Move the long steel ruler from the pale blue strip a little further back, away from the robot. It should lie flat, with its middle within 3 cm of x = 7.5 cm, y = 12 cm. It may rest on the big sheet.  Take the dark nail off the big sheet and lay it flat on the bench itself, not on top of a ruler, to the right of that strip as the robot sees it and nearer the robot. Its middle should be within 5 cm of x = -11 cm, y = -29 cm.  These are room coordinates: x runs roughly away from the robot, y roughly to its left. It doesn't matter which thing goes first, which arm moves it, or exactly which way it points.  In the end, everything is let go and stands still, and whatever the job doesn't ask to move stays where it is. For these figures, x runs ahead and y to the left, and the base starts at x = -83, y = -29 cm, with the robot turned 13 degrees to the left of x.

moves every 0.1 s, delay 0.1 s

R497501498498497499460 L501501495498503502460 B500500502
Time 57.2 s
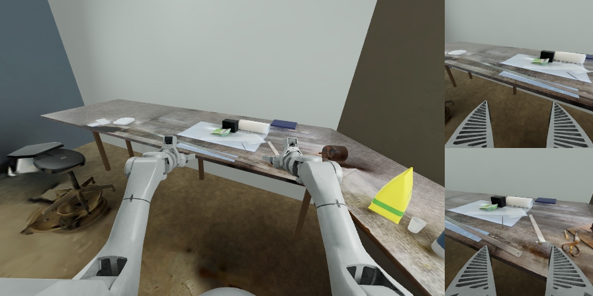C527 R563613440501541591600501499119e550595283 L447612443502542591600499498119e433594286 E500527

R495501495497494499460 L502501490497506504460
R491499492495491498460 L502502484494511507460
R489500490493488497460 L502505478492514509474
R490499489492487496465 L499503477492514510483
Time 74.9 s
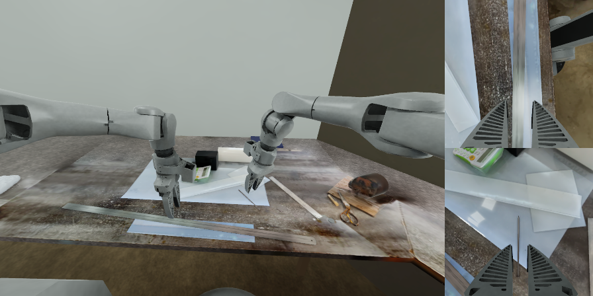C527 R528634403487597522585500553030e579540323 L452633373500600498483498401048e405513314 E500527

R496512501 L500513501
R498514499 L500514498
R500514499 L500512498
R501512499e499498501 L499510498e505495503
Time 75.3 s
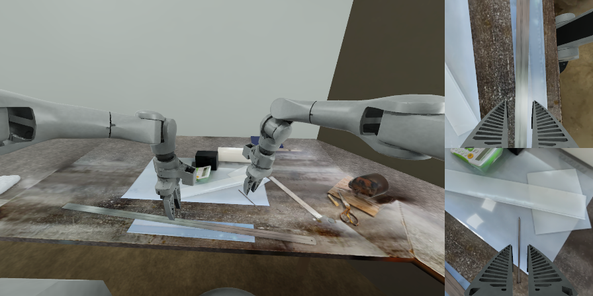C527 R527638404486596523585500553030e579540323 L452638374500600499483499401048e406513315 E500527

R500510499e500496501 L499509498e506493503
R498502503 L502502504
R498504502500501500500 L501504502
R499507500 L500507499
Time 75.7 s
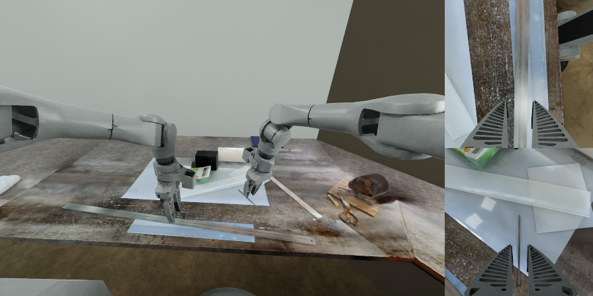C527 R527641403486596523585500553030e579540323 L451640374500600500483499401048e407512316 E500527

R499507499 L500507498
R500505498 L500504498
R501503499 L501502498e502496501
R501503499 L501502498e502496501
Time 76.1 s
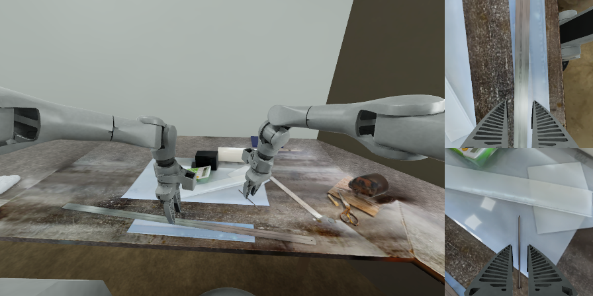C527 R527642404486597522585500552030e579541323 L451643373500600499483499401048e408513316 E500527

R501503499 L501498502
R501503499
R501502499
hold
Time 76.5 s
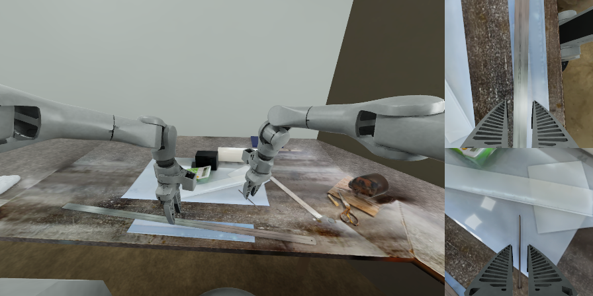C527 R527642403486597522585500552030e579541323 L452642373500600499483499401048e408512317 E500527

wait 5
R500503499 L500504499501500501500
R501506499 L500507499
R501506498 L500508498
R500505498 L499507499
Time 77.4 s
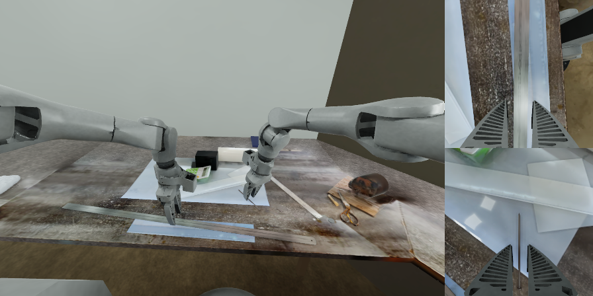C527 R527644403487597522585500552030e579542322 L452643373500600500483500401048e408513317 E500527

R500505499 L498507499
R501505499 L498507499
R501503500 L498505500
R500502500 L498503500
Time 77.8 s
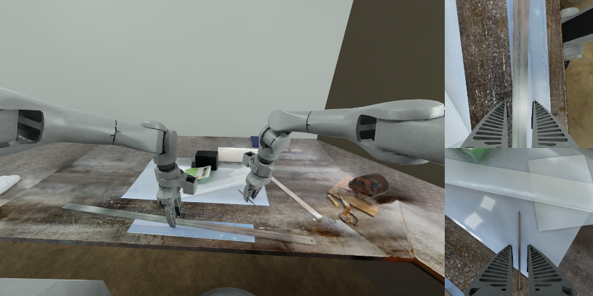C527 R528646402487597522585500552030e579542322 L452646373499600500483500401048e409514317 E500527

R499502500 L499503500
Re502495501 L499503500
Re502495501 L499502500e503497501
L499502501e503496502
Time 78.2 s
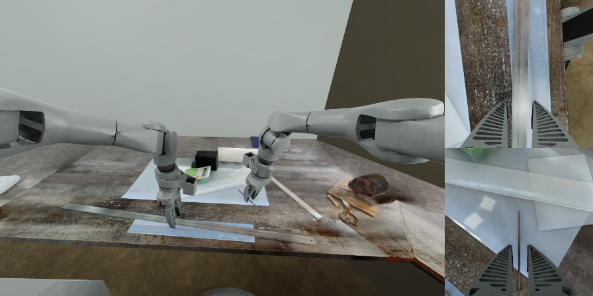C527 R528646403487597522585500552030e580542322 L452646373499600500483500401048e409514317 E500527

hold
hold
hold
R500501500500501500470 L500500501500500500460
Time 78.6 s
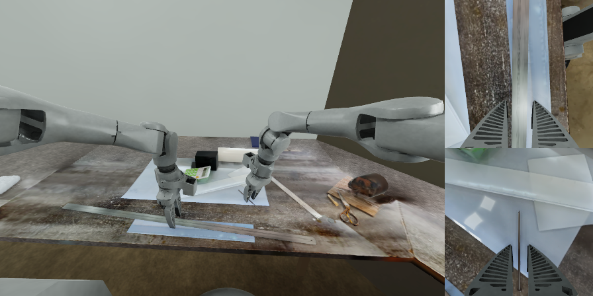C527 R528646403487597523585500552030e580541322 L451646373499600500483500401048e410513318 E500527

R500501500500501500470 L500500501500500500460
R500500500500500500488 L500500500500500500470 B500500500
R500500500500500500495 L500500500500500500472
R500500500500500500495 L500500500500500500472
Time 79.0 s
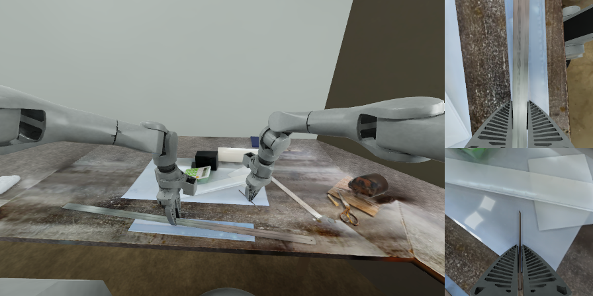C527 R528646403487596523585500552006e580541322 L452646374499600501483500401028e410513318 E500527

R500500500500500500495 L500500500500500500472
hold
hold
hold
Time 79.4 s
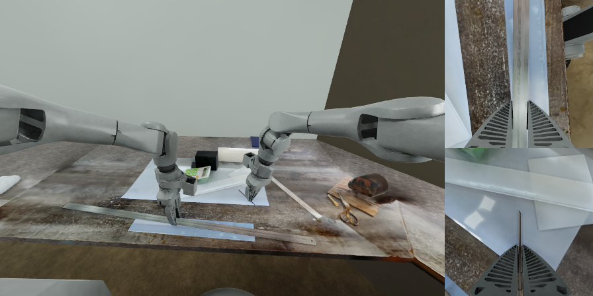C527 R528646402487596523585499552006e580541322 L452646374499600501483501401028e409513317 E500527

R499493500 L499497500
R499486500 L499495500
R499476503 L500491500
R499472504 L500490500
R499474504 L500491501
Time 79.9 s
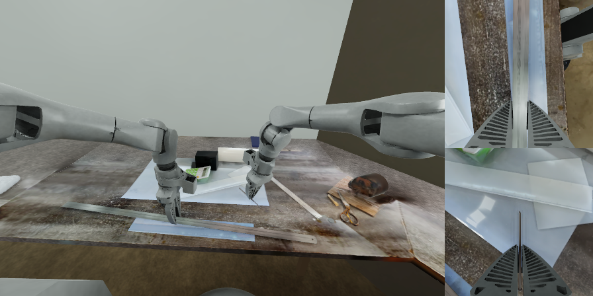C527 R528640402487597522585500552006e581539322 L452643373499600501483501402028e409511317 E500527

R499484503 L499495501
R499487502 L500495500
R499486502 L500495500
R499486503e501485502 L500495500
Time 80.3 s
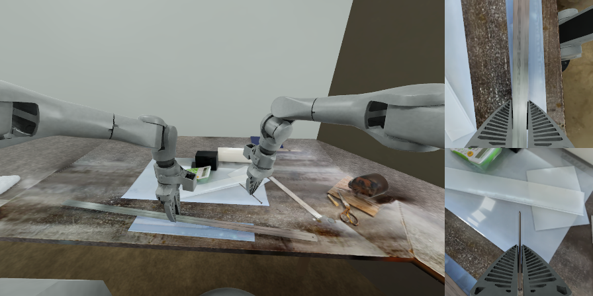C527 R528635402487597522585500552006e582536323 L452641374499600501483501401028e409510316 E500527

R499488503e501485502 L500496500
R497486505 L500497500
R497489503 L500497500e504493502
R499492502 L500497500e504492502
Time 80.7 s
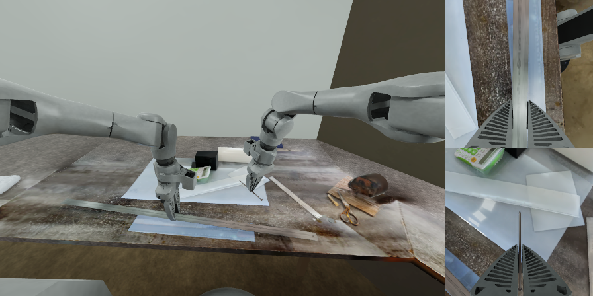C527 R528631402487597522585500552006e582532323 L451640373499600500483500401028e409509316 E500527

R500492502 L502494504
R500492502 L502496503
R499494502e500491502
R499496502e500492501
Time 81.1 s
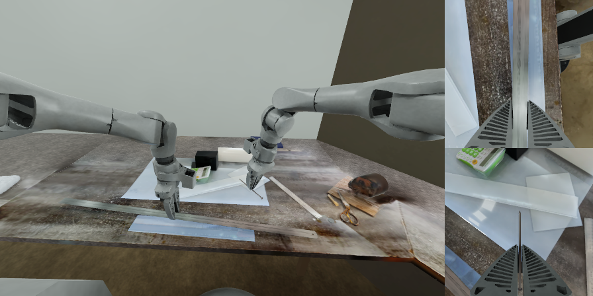C527 R529630402487597522585500552006e582530323 L451639374499600501483501401028e409507316 E500527

R497495504
R497497502
R498498501
R498498502
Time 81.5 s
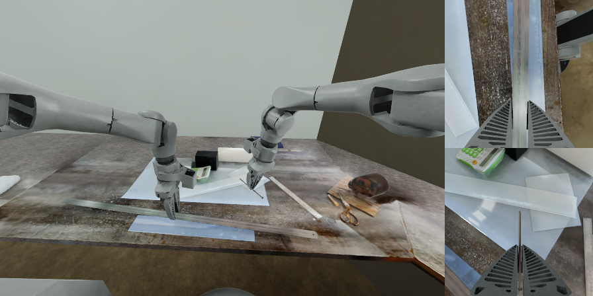C527 R528629402487597522585499552006e582529323 L451639374499600501483501401028e409507316 E500527

R499499502
hold
hold
hold
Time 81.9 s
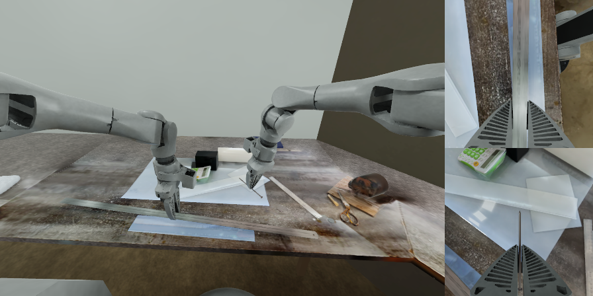C527 R528629402487596523585500552006e584528323 L452639373499600501483501401028e410507317 E500527

hold
R506501492500496500495 L498501506500499500490
R512501483500492500495 L496501511499498500490
R519500476499489500495 L495501516499497500490
R522500473499487500495 L495500520500496500490
R521500473500488500495 L495501518500496499490
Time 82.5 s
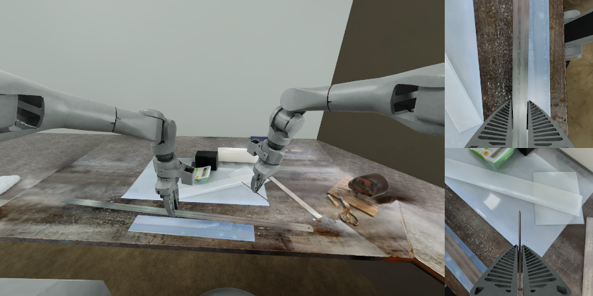C527 R534629394483597520576500565006e593527319 L449638379499600500487500401028e412508318 E500527

R521500472500488500495 L496501518500497499490
R521499472500487500495 L495501519499497500490
R519498474500488500495 L496501518499497500490
R518502474500488500495 L497502514500497500490
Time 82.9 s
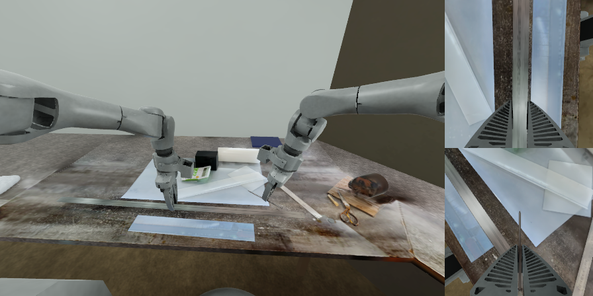C527 R541629383481597517565500576006e604525312 L447638386499600499491499400028e415509320 E500527

R519507473500487500495 L498502510
R518508474500488501495 L498501509500498499490e511498505
R517508474500488501495 L500502506e509496504
R518510473500488501495 L500499507
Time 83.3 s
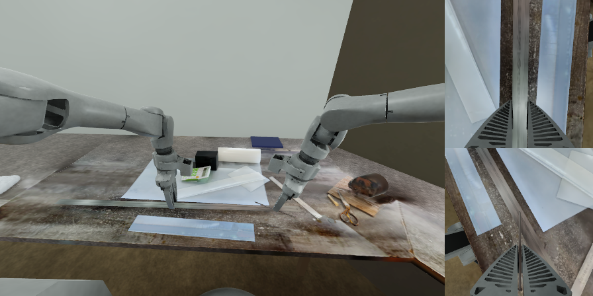C527 R550633371478597512548500588006e614524302 L446639389500600499495499400028e419510322 E500527

R517510475500488501495 L500500503
R509504486500493500495 L499501501
R505507491500495500495 L499505502
R507513491501495500495 L499507501
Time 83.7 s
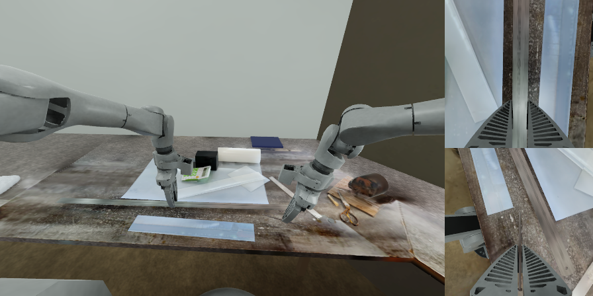C527 R555636364476597509537500593006e620525295 L446639390500600499494499400028e420510322 E500527

R507514489500496501495 L500508500
R504512490500496501495 L500507501e506501503
R502509493 L499506501e507499503
R500509495 L500504504
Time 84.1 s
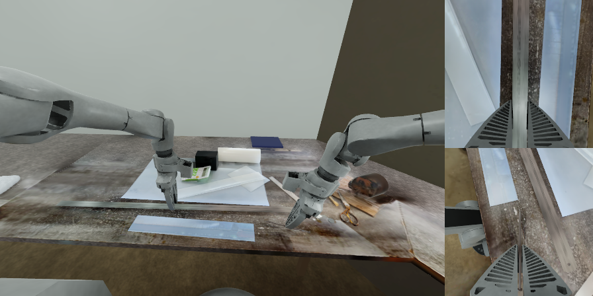C527 R557640361475596509532500595006e622526292 L446643389500600499494499400028e421511323 E500527

R500510497 L501505504
R501511498 L500507501
R501510500 L500507500
R501509500 L500507501
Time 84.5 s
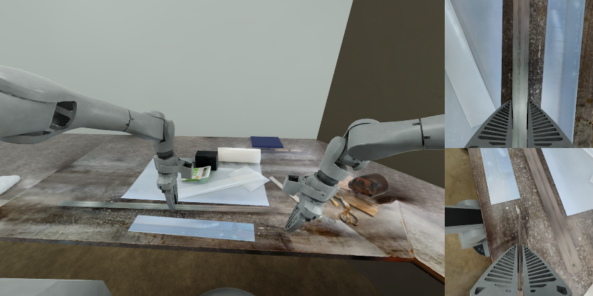C527 R557643360475596509532500595006e622527292 L446644390500600499494499400028e422511323 E500527

R501507499 L500505501
R501507499 L500505500
R501508500 L500506501
R502506500 L500505501
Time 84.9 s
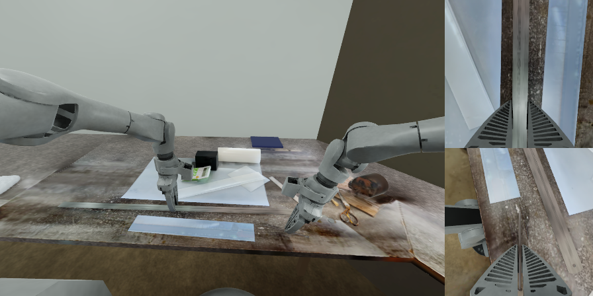C527 R556645360475596508532500595006e621528293 L446646390500600499494499400028e422512323 E500527

R502504499 L500503501
R501503499
R501503500
R501502500
R501502499
R501502500
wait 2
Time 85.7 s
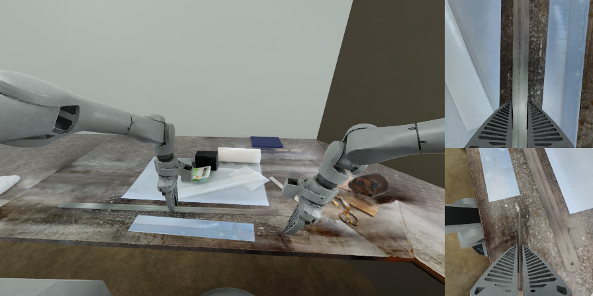C527 R557646360475596508532500595006e621528293 L446647390500600499494499400028e422513323 E500527

hold
R500500500499500499525 L500500501500500500521
R500500500499500500525 L500500501500500501521
R500500500500500500519 L500500500500500501520
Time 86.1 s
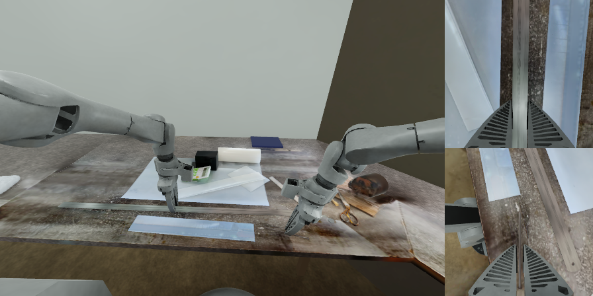C527 R557646360475597508532500595019e621528293 L447646390500600499494499400037e422513323 E500527

hold
L498501500
L498501501
L498500500
